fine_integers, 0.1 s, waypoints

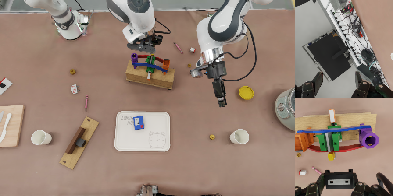R 291 7 275, -26 8 -96, -22 -98 -2, 50. L 624 315 325, 93 19 -30, -35 44 -82, 60. Camera 852 20 1050, -33 -2 -94, -1 100 -2
29122,690,27473,-30436,3348,4163,4981,62441,31465,32481,-11142,15565,-5713,6019

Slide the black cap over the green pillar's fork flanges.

29989,2647,24895,-30775,3826,3964,1016,62282,31499,32637,-11061,15565,-5744,6003
